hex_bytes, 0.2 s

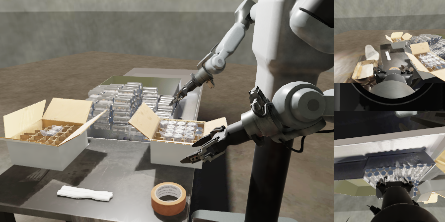R 25 462 1299, -69 71 17, -24 -1 -97, 43. L 57 348 590, -76 56 33, 40 1 91, 89. Camera 553, 0 36 93, 100 0 0

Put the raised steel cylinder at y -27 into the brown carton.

8368058388027F880784C800800800800800800000
